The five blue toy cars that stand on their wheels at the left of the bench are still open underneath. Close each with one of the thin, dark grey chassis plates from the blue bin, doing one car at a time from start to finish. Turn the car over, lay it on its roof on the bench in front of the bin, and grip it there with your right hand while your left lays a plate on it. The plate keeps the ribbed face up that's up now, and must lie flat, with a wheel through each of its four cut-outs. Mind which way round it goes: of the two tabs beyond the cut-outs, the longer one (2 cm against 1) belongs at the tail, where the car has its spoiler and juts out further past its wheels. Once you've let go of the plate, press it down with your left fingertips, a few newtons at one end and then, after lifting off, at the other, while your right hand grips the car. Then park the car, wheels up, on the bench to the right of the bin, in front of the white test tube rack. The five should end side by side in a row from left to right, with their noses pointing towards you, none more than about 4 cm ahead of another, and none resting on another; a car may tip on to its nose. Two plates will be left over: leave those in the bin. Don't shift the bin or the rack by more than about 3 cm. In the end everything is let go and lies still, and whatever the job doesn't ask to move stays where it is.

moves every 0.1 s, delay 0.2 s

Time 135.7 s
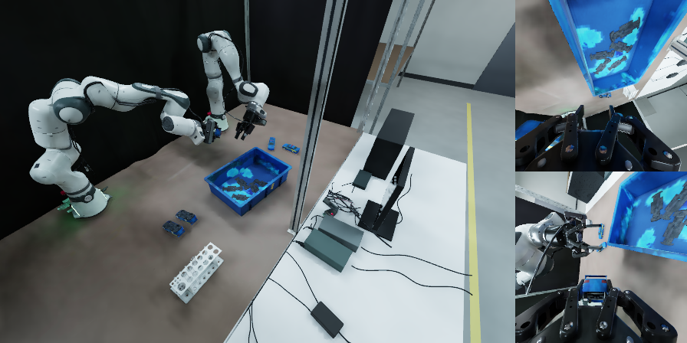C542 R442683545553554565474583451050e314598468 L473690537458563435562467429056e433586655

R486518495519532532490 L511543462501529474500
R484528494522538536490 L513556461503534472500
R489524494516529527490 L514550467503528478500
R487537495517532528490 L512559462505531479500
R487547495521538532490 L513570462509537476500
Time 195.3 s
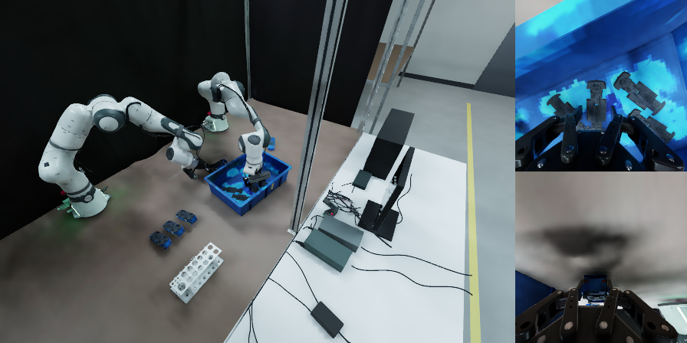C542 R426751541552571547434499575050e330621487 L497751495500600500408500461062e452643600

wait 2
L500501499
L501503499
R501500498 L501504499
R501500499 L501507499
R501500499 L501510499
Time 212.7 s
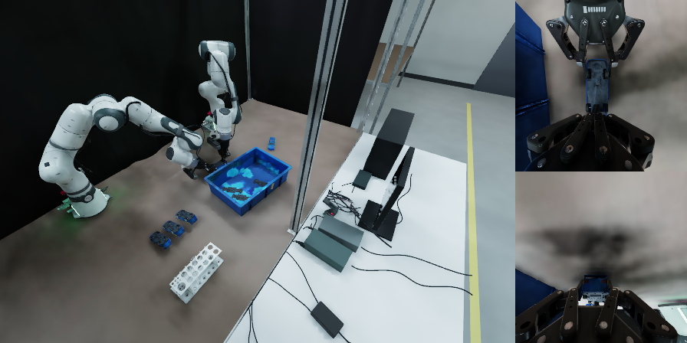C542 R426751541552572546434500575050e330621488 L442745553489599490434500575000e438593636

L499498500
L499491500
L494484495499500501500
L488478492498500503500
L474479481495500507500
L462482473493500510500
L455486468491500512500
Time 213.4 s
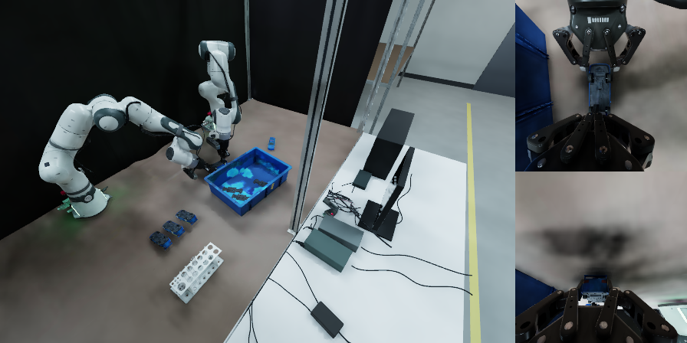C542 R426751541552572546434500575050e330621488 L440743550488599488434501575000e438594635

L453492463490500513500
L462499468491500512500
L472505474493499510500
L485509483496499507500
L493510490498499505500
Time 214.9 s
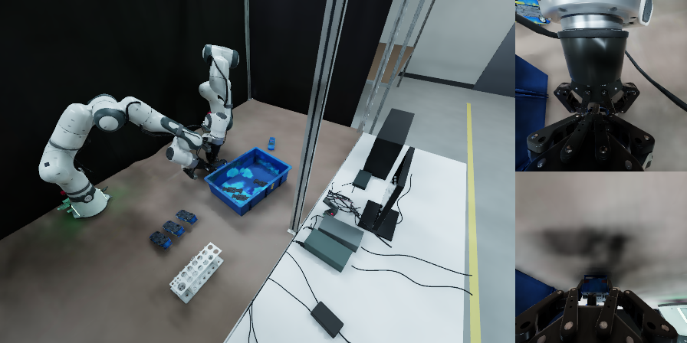C542 R426751541552572546434500575050e330621488 L422743535472593476434500575000e444599628

L500498502
L500498502
L500498503
L500499503
L500499503
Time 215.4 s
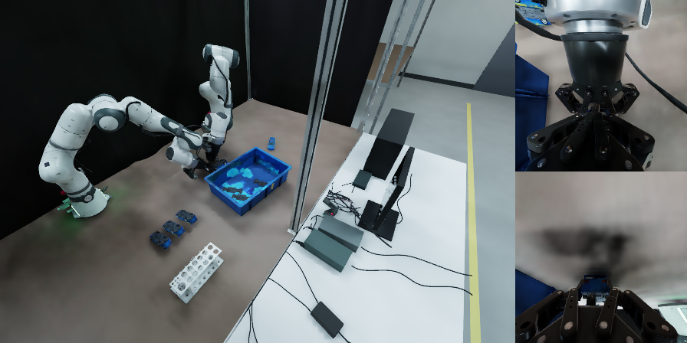C542 R426751541552572546434500575050e330621488 L422743535471593475434500575000e444599629

L501499503
L501499503
L501499503
L501499502
L501498501
L500499501
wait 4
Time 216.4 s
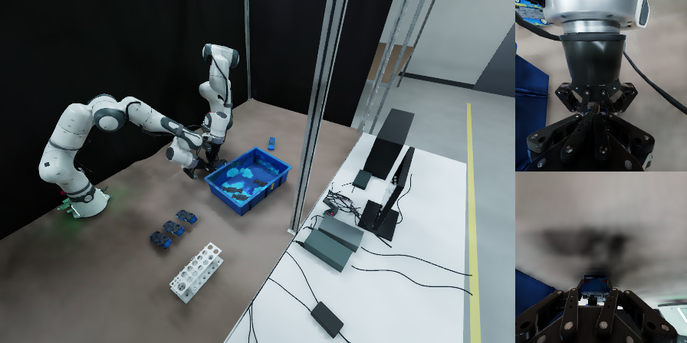C542 R426751541552572546434500575050e330621488 L422742535472593475434500575000e444599629

hold
L500502499
L500503499
L500506499
L500510499
L500511499
L500512498
L500511497
L500510496
L500510495
L500510495
L499510495
L498508495
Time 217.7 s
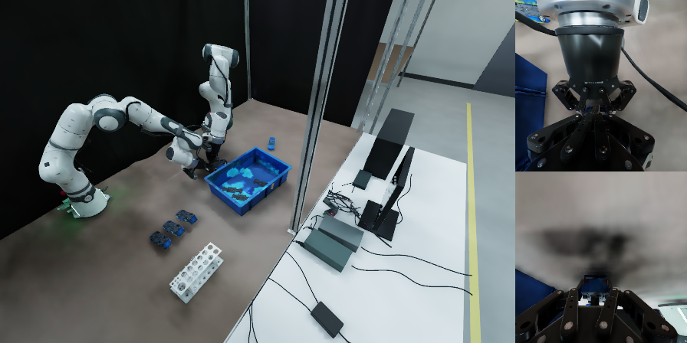C542 R426751541552572546434500575050e330621488 L422743536472593476434500575000e444599629

L498506496
L498505497
R501499502 L499504498
R502498503 L500503499
R502497503 L500502499
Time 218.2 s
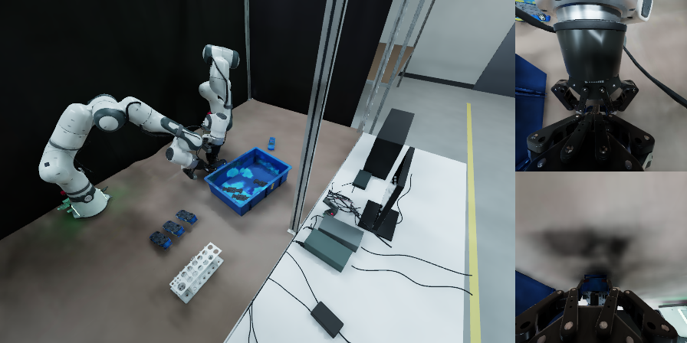C542 R426752540552572546434500575050e330621488 L422745535472593475434500575000e444600628

R502497503
R502497503
R502497503
R502497503 L502497501
R502497503 L503492502
R502497503 L509477507501497501500
R503497502 L515462512503493502500
R502498500 L525449521506483503500
R500501497 L533438529510475504500
R497504495 L544445539514463504500
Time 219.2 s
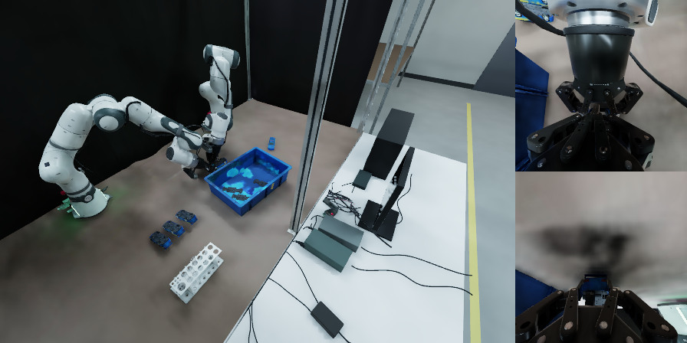C542 R426751542552571547434500575050e330621488 L422744535471592475432499574000e445600628

R496505494 L550457548517454504500
R493494490 L554473557520447505540
R490482486 L556484560521444506540
R482458474 L557489559520442507540
R474436464 L557489557519441506540
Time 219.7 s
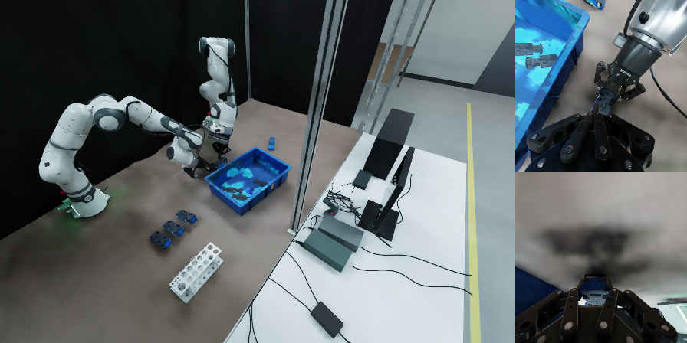C542 R427750542553571547434500575050e329620487 L440730545475594478406482529006e437590643

R463437449501499501490 L556489557518440505540
R454446437501497501490 L556488557518440504540
R449467425500491501490 L556488558518441504527
R447484421500486501490 L556487558518441503515
R451494419499480501490 L556488558517441503500
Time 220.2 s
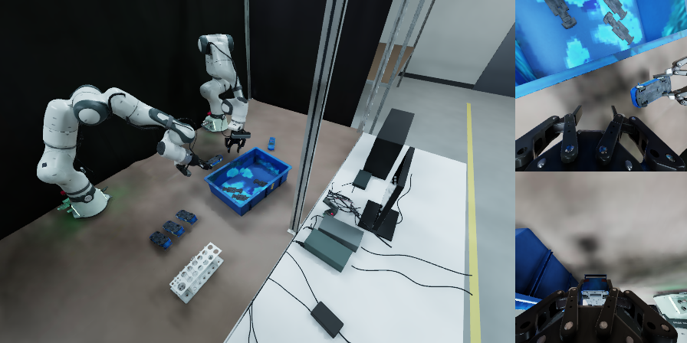C542 R421734527552572546433502574050e321606477 L461731561480596481416473452069e435587649

R455497419498476501490 L555488558516440502500
R460495419497474501490 L554488558516440501500
R464493419497473501490 L553488558515440501500
R466491419497473500490 L553488557514439501500
R468491420497472500490 L553487556513439500500
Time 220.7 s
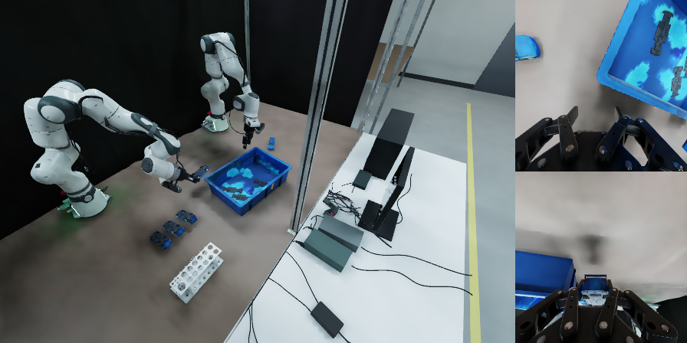C542 R407733495536575555414504551050e311596461 L484731577486598486476483404078e437587653

R470492421496472499490 L554486554513439500500
R472492421496471498490 L554486552512439500500
R476493421496470497490 L554487551511439499500
R479493420496469497490 L554490550510439499500
R482496418496469497490 L551498547509442499500
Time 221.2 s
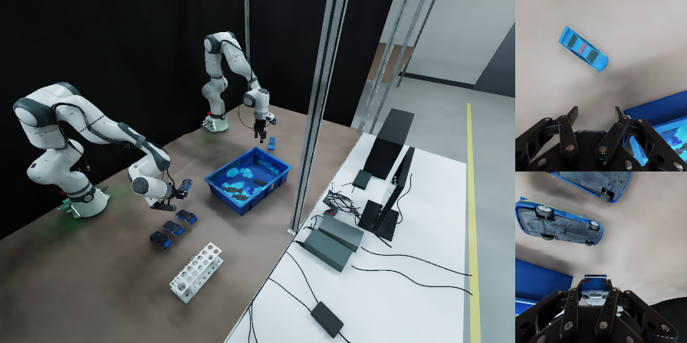C542 R394733463513579559401504516050e308594450 L505730595494599492552496415078e441587657

R483500417496469497490 L549507543508445499500
R484504415496469498490 L540520535506454499500
R484506415496468498490 L534530528505462499500
R484506414496468499490 L523527518504475499500
R484505414496468499490 L515519512503484500500
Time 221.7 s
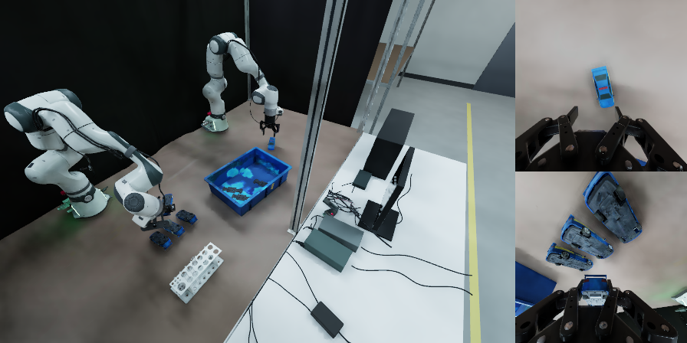C542 R383730432492583555403505478050e309596442 L523732610499600498595500468078e447589658

R485505415496468499490 L509507506502491500500
R486504416496468499490 L507498505502495499500
R491507424497468499490 L505493505502496498500
R495509433497469500490 L504491506502497498500
R502515449498472500490 L503492506502497498500
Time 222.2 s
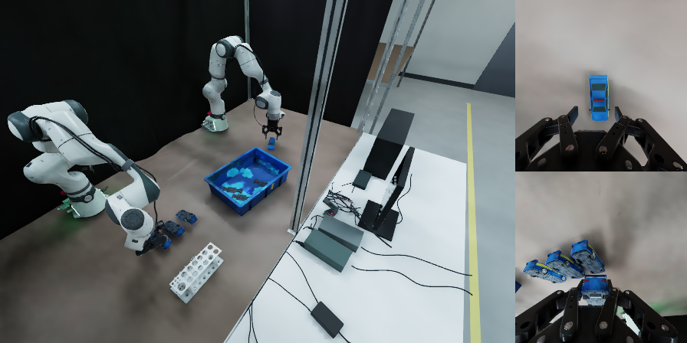C542 R375731400474587541419503442050e315602434 L527740612498600499599501483078e456592657

R507520462498476500490 L503492506502498498500
R508525477499481500490 L502492506
R509528485500486500490 L501493505
R509529491500490500490 L499493504
R508530493500493499490 L497494503
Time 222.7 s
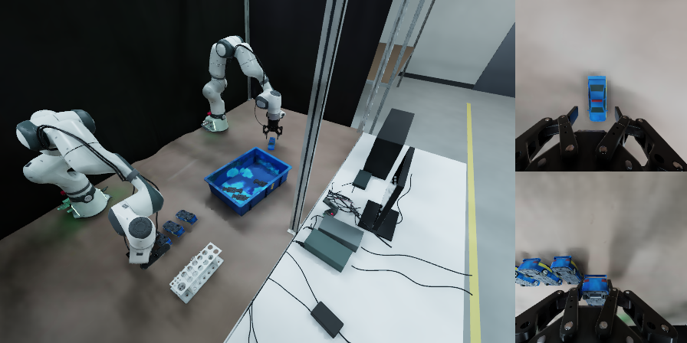C542 R373735385464589529437500422050e321608430 L528739613500600500599500485078e456592657

R507528494500495499490 L496495502
R506526494501496499490 L494497501
R506520495501496499490 L494499502
R507517496501496498490 L495501502
R508511496501497498490 L497501501
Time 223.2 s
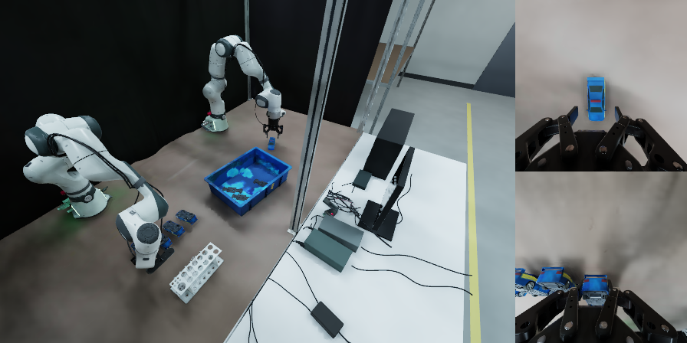C542 R374745383461588526441498419050e326613429 L528737614501600500599499485078e455592657

R507507497501497498490
R507505497502497498490
R507504497502497498490
R507504497502497498490
R506504497502497498490
R505504497501498498516
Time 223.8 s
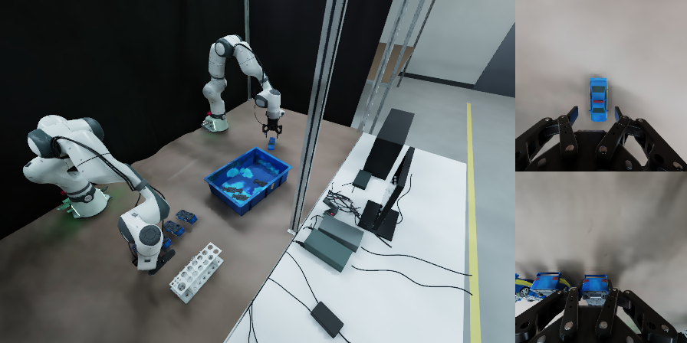C542 R374748383461589526442498419050e327615428 L527738614500600500599500485078e454591658

R504504498501499499516
R502502498501500499516
R501501499501500499513
hold
hold
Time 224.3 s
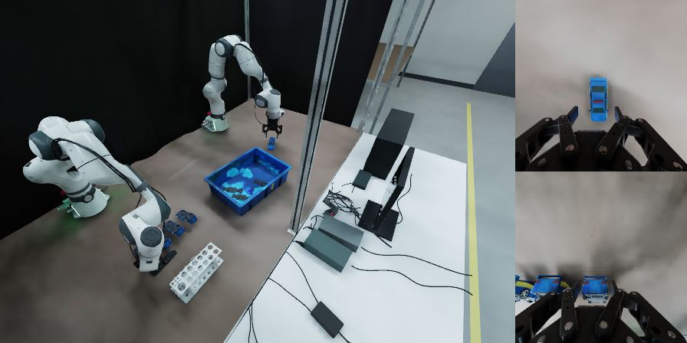C542 R376749382462589526444500417065e328616427 L527738614500600500599500485078e454591658

R500499502
R501499503
R500499502
R500499502
hold
hold
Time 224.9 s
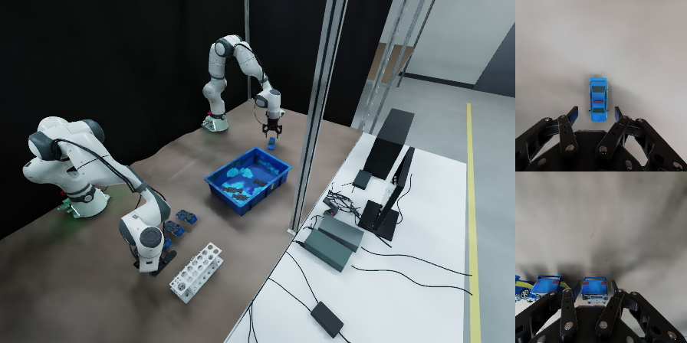C542 R376749382462589526444500417066e328616427 L527738614500600500599500485078e454591658

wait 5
R499497501 L501505500
R499494501 L501508500
R499486501 L501520500
R499478501 L501531500
R498467501 L501541500
R497459501 L502548500
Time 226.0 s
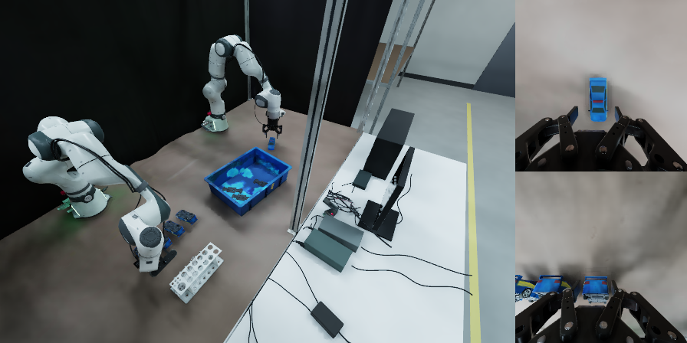C542 R376749382463589526444501417066e327616427 L527738614500600500599500485078e454591658

R497453502 L503544500
R496451503499499500500 L503536500
R499451509499497498500 L505524498
R500452516499495497500 L506514497
R504453528499492494500 L506509497
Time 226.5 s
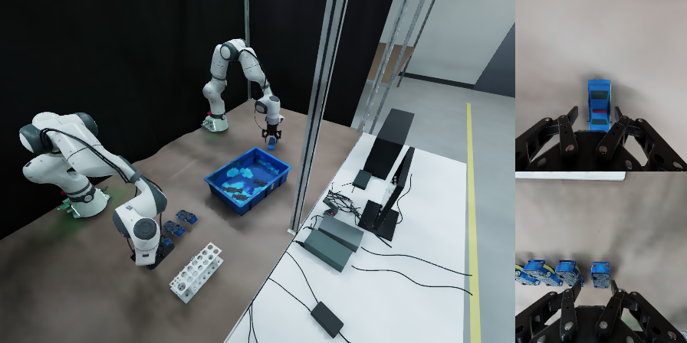C542 R378734383465589528443504418066e322609429 L526750615499600500599501485078e462596655

R507454538500490491500 L505507498
R510454546501488488500 L504508499
R513454550501488486500 L503508499
R515455552501488484500 L503508499500500500460
R515456552502488483500 L502507498500499500460
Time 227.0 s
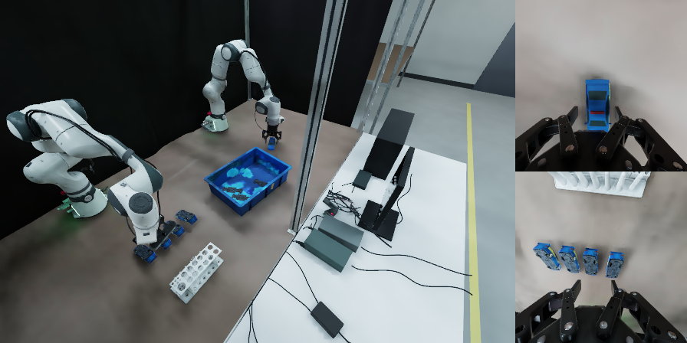C542 R384717394472592526452510413066e313600436 L527751614500600500599500485078e463597654

R515457552502488483500 L502505499500499500460
R515457551502489483500 L502503499500500500460
R516458550502489483500 L501501500500500500460
R517458550502489483500 L500501500500500500460
R518458550502488483500 L500496500500500500460
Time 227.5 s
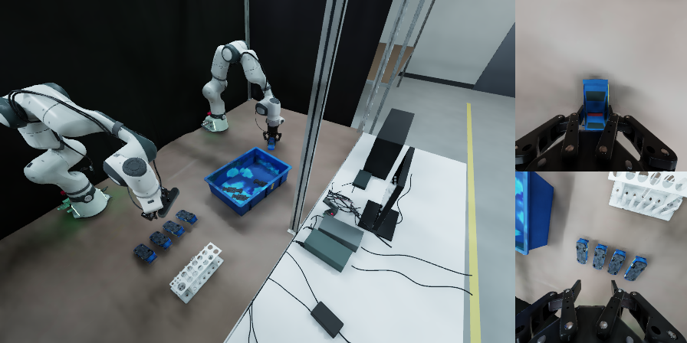C542 R391701412487596526467521408066e300591443 L528752614500600500599500486050e464598653

R518458550502488483500 L500491500
R519462550502488483500 L497476498499503501490
R519466549502489483500 L494462496498507502490
R519474549502489483500 L485439490495517504490
R519482549502489483500 L475419485492526505490
